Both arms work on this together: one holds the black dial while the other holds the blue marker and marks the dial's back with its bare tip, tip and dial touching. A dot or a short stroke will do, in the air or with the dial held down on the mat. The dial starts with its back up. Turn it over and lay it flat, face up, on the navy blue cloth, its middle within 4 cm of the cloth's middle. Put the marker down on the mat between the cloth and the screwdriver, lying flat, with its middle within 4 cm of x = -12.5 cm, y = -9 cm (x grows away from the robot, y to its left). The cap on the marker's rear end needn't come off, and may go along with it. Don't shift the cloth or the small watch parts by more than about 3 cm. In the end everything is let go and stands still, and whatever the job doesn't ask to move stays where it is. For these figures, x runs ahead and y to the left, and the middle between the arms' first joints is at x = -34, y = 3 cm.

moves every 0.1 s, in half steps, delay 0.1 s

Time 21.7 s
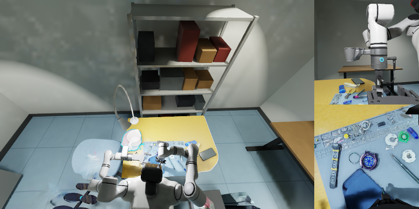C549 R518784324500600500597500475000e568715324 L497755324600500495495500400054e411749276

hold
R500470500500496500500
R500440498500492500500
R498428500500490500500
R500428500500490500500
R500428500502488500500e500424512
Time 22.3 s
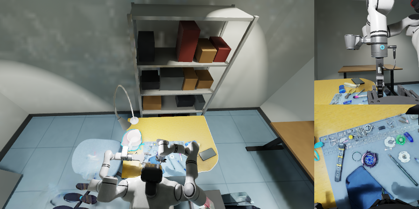C549 R517773323500600500598500480000e566708326 L497755324600500495495500400054e411749276

R500444502502490500500e506426509
R499446504502490500500 L528500499
R500448502500490500500 L550500497
R498462500500492500500 L544498496
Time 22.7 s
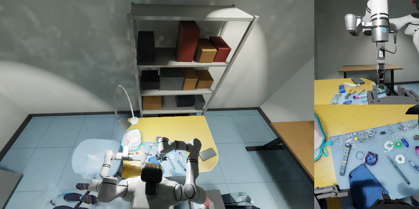C549 R517761323500600500599500487000e566696328 L500755324600501495495500400054e411750276

R500476500500494500500e508456497 L535498500
R500480500500492500500e511454496 L535500500
R499480504502494502500 L534498498
R498486502500494500500 L528498499
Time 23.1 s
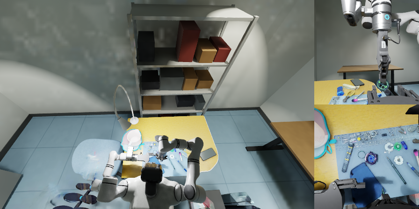C549 R518756323500600500600500493000e567689328 L507756323600501495495500400054e415752276

R498492500 L516498501
Re506482497 L514498499
Re508480497 L516498499
L518498499
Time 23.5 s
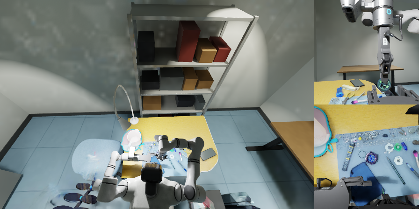C549 R518754323501600500600499495000e567686327 L511756323600501495495500400054e416753276

L516498501e497498509
L516496499e494496509
L513498502
L508498501
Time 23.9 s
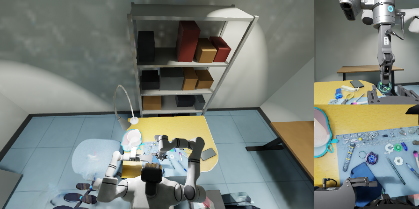C549 R518754323500600500600500495000e567685327 L514755323600500495495500400054e416753276

L504498499
hold
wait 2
L510500500
L514500499500500498500
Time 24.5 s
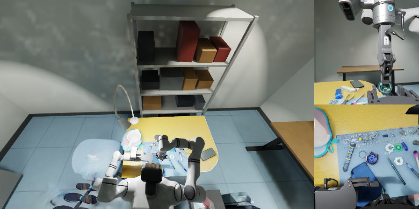C549 R518754323500600500600500495000e567685327 L514755323600501495495500400054e417753276

L516500499
L514502501
L514502501
L516500501e494496509
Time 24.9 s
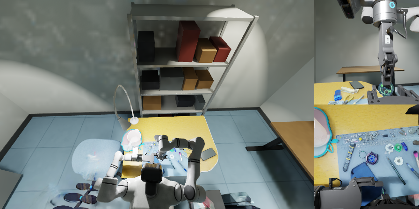C549 R518754323500600500600500495000e567685327 L517756323600500495495500400054e418753277

L510500500500500500494e492496510
L500500502502500500494
L498500502502500500488
L498500500500500500488
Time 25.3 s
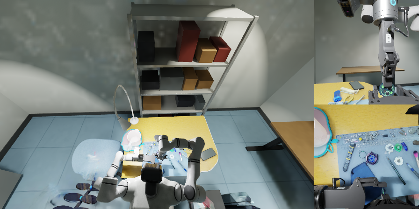C549 R518754323500600500600500495000e567685327 L519756323600500495495500400047e417753277

L500498500500500500488
L500500500500502500488
L500500500500500500488
L500500500500500500488
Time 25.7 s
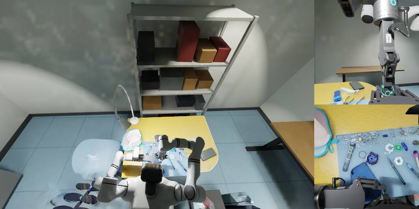C549 R518754323500600500600500495000e567685327 L519756323600499494494500400036e418753278

L500500500500500500494
L500500500500500500494
L500500500500500500494
L500500500500500500504
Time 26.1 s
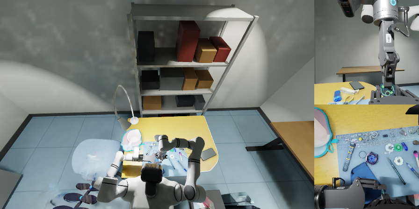C549 R517754323500600500600500495000e567685327 L519756323600499494494500400036e417753278

hold
hold
R500500500500500500524
R500500500500500500524
R500500500500500500518
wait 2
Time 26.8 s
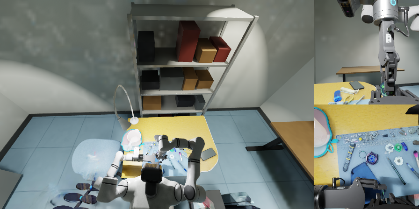C549 R517754323500600500600500495023e567685327 L519756323600499494494500400036e417753278

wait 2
R504472499
R508446499
R535464502502490502500
R564494503502482500500
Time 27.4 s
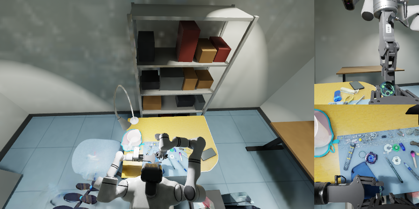C549 R519748322500600500600500497023e569682326 L519756323600499494494500400036e417753278

R578510502500482498500e577498476
R571516501500482500500e578500472
R571524501500484500500
R571528501500482500500
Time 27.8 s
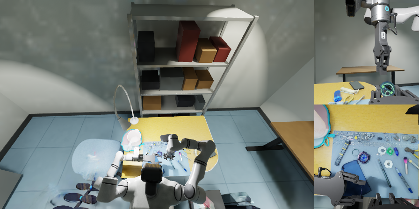C549 R533750323500600501599500513023e582682322 L519756323600499494494500400036e417753278

R561540501500482500500
R553550501500484500500
R547556500498482500500
R529534501498490500500
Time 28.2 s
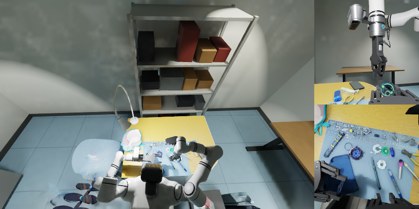C549 R545758323500600501596500529023e594689316 L519756323600499494494500400036e417753278

R526538499498492500500e528518477
R533552500500484500500e535528469
R544562498500484500500
R524538498500490500500
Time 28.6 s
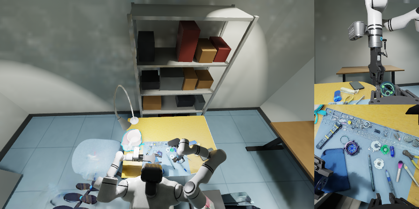C549 R551768323500600501592500539023e600695311 L519756323600499494494500400036e417753278

R524540496498492500500
R531552501500484500500
R540558497498484500500
R524538496498490500500
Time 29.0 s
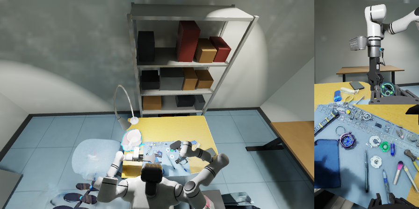C549 R558777324500600501587499549023e605701305 L519756323600499494494500400036e417753278

R520532496500494500500
R516532499500490500500
R518530497498492500500
R514524499498494502500
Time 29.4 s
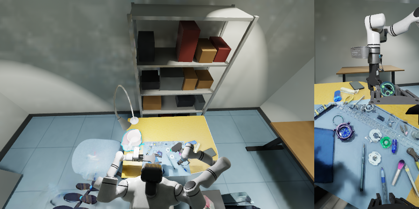C549 R562784323500600501583499556023e609705301 L519756323600499494494500400036e417753278

R512520498500496500500
R512518498
R508514499500496500500
R506514497
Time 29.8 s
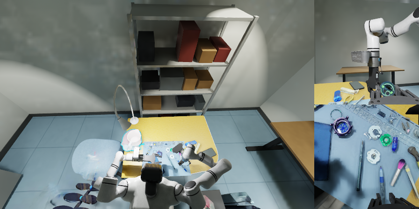C549 R564787324500600501581499559023e610706298 L519756323600499494494500400036e417753278

R506514499498498500500
R508514499498496500500
R506510499
R502504498
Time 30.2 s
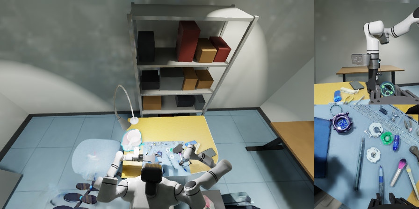C549 R566789324500600500579500561023e610707297 L519756323600499494494500400036e417753278

hold
Re499510496
Re499510496
hold
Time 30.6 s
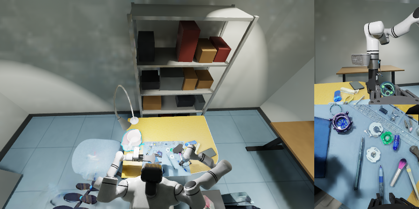C549 R566790324500600500579500561023e610708297 L519756323600499494494500400036e417753278

hold
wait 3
R500514500
R498524500500502500500
R496526499
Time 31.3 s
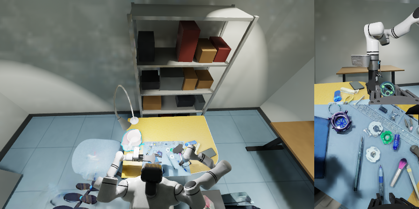C549 R566791324500600500579499561023e610710296 L519756323600499494494500400036e417753278

R496518501500504502500
R498516498
R498516498
R498514498
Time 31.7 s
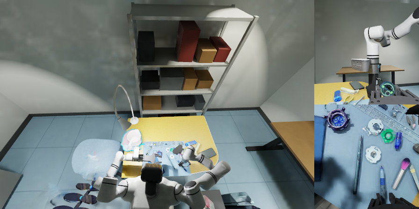C549 R566795324500600500580500559023e610712295 L519756323600499494494500400036e417753278

R498514500
R500514498
R498510498
R498504498500500500494
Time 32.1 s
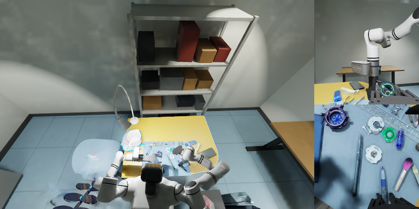C549 R566798324500600500581500559023e610714295 L519756323600499494494500400036e417753278

R498502500500500500494
R498500500500500500488
R498500500500498500490
R500500500500498500492
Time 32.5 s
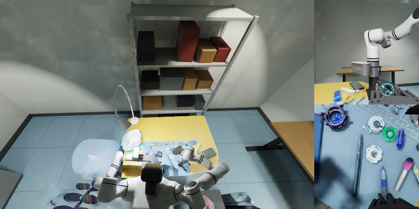C549 R566798323500600500581500559014e609714295 L519756323600499494494500400036e417753278

R500500498500500500494
R500500500500500500495
R498500500500500500495
R498500500500500500504
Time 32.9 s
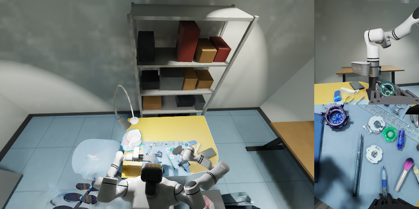C549 R565798323500600500580500559011e609714295 L519756323600499494494500400036e417753278

hold
hold
hold
R487456496500490500500
R474410490500478500500
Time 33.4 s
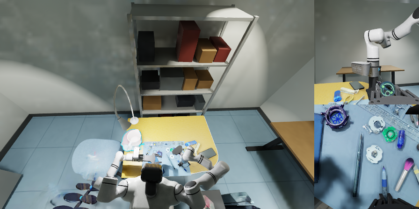C549 R565797323500600500580500560011e609713296 L519756323600499494494500400036e417753278

R455400490502472500500
R447412485502474498500
R440418484502472500500
R443420486502472500500
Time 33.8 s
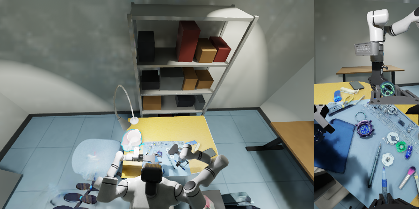C549 R555778320500600500568500573011e605703306 L519756323600499494494500400036e417753278

R447424485500472500500e447458554
R449428487502472500500e446454548
R453436486500472500500
R457440489500472500500
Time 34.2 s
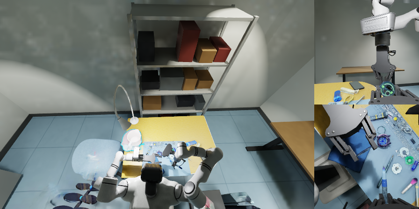C549 R544763317500600500553500585011e595694316 L519756323600499494494500400036e417753278

R466450492502472500500
R472458491502472500500
R485476495500484500500e485468505
R496492499e498480498
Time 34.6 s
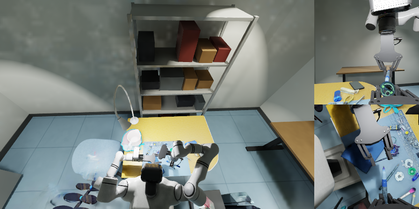C549 R538754315499600500537500593011e587687320 L519756323600499494494500400036e417753278

hold
hold
hold
R494500503
R489500504
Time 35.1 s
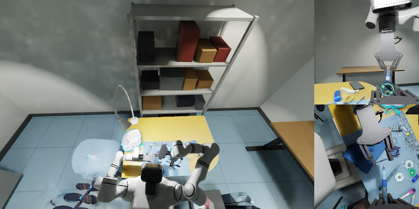C549 R538754315500600500536500593011e587685320 L519756323600499494494500400036e417753278

R487498504
R489498504
R489500504e490484502
R492500501e494486501
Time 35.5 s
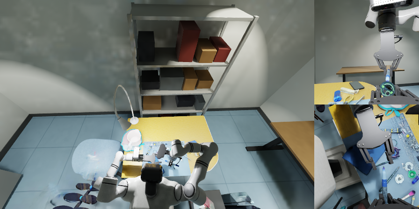C549 R536753316500600500536500593011e585685321 L519756323600499494494500400036e417753278

R496498503
R496498503
R496498501
R496500501
R496500501
R496500501
R496498501
R496498501
R496500501
R496500501
R496500501
R496498503
R494498501
R494500501
R494500501
R494500501
R494498501
R494498501
R496500501
R496500501
R496500501
R494500501
R494500501
R496500501
R496500501
R496500501
R496500501
R517516495500516500500
R539534491500530500500
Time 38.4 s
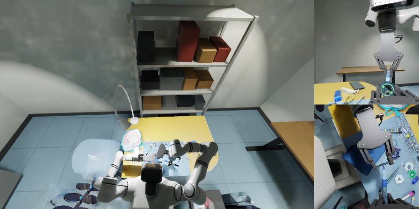C549 R535754316500600500538500593011e586684321 L519756323600500495495500400036e417753278

R536554500500532498500 L491514496500500512500
R518566511499532496500 L480530491501500526500
R504556509500522498500 L479534496503500526500
R503558508498520498500 L477534498503498526500
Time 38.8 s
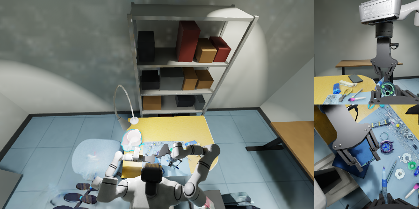C549 R538764317499600501557500582011e591690319 L517759321599510494494499400036e414751277

R504566511497526496500 L477538494503498530500
R503558508497522496500 L479534496505500526500
R496558503498522498500 L479534498503500528500
R492566503498526498500 L479534496503500530500
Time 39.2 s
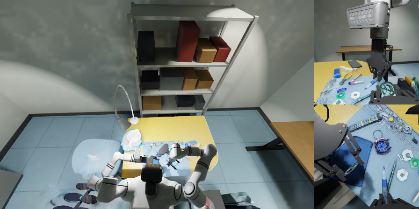C549 R537776320499600501570500571011e590698319 L513766320596528494494499400036e408747278

R494556501498522498500 L479528496505500526500
R493556497498522498500e486556499 L479530498505498528500
R491566496499524496500e481562495 L479534496504500532500
R494556491497518496500 L484528499505500526500
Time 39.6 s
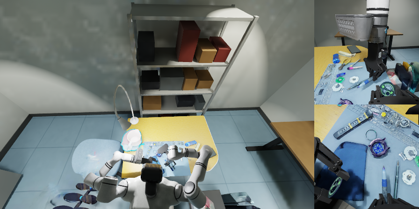C549 R534788321499600501582500558011e588708319 L510772318588547494495498400036e403743282

R499540492498506498500 L486532499505500528500
R505534495 L487540496504500536500
R509526492 L489542498507502539500
R507516495 L494540501507504539500
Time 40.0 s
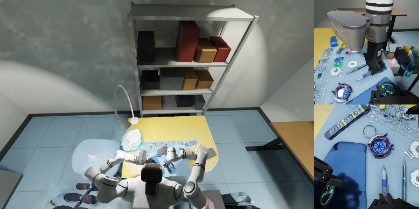C549 R533796321499600501585501553011e586714318 L507780316575566496496498400036e403740291

R509508496497500496514 L500538502507504537500
R509504496497500496514 L506534501507504537500
R513472496499500496511 L510524500506502531500
R518442497 L511518502505504526500
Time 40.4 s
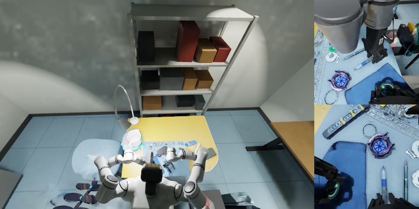C549 R533797321499600500585501553023e586714318 L506788316554584497496499400036e413737307

R523428502 L509518503502502524500
R522454500 L506510501501502516500
R535460504 L508508499503502516500
R550450507 L504514499502500520500
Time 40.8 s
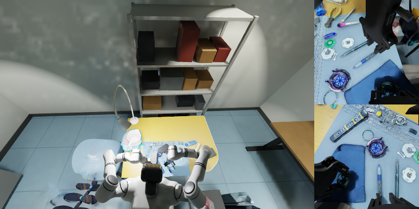C549 R534786321498600501585501553024e588708319 L507792316540592498495500400036e426735317

R557446510e537470481 L510512500502502522500
R545464504e526484485 L506508501501500516500
R539472501 L506504499502502512500
R537472501 L502506500500500512500
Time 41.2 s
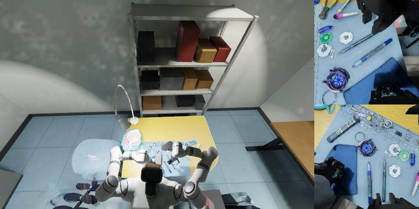C549 R541777323498600501585501553024e594703316 L508794316528596498495500400036e436733322

R535474502 L504504499500500512500
R531478501 L504502499502500510500
R526482499 L504500497501502508500
R526486497 L502502500e513478514
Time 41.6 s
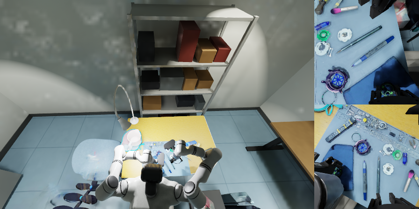C549 R545772324499600501585500553024e597699314 L508795316520598499494500400036e443731324

R522490496 L502502500499500504500e509478515
R522490498 L501500506501498504500
R520490498 L503500504501498504500
R520490498 L500500500501500506500
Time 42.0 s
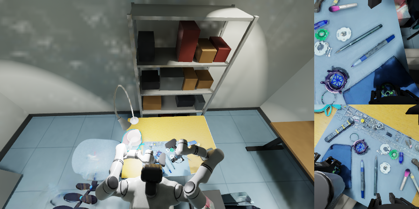C549 R548769325499600501585500553024e598697313 L508795316517599499494500400036e445728325

R518492497 L500500500
R515496495 Le503486508
R513500494 Le499488506
R511502494 L503498504
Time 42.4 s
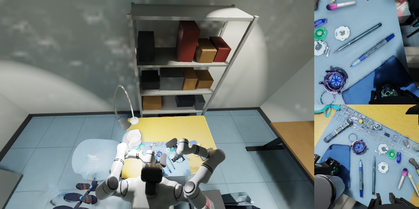C549 R549768325499600501585500553024e599696313 L508796316514599499494500400036e447727326

R511500494
R511500494
R511500494
R511500494
R511500496
R506500497
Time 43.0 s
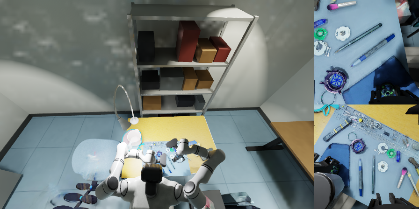C549 R550768325500600501585500553024e599696312 L508796316514599499494500400036e447726326

hold
R504502497
R504502497
hold
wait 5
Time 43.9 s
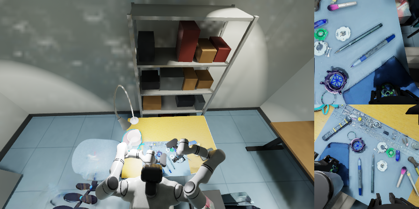C549 R550768324500600501585499553024e599696312 L509796316514599499494500400036e447726326

hold
L498500500500500500514
L500500500500500500513
L500500500500500500509
hold
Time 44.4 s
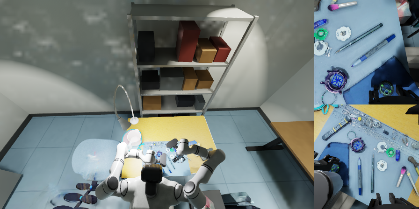C549 R550768324500600501585499553024e599696312 L508796316514599500494500400047e447726327

hold
hold
L492462501499500486500
L482424501497500472500
L459424509498498468500
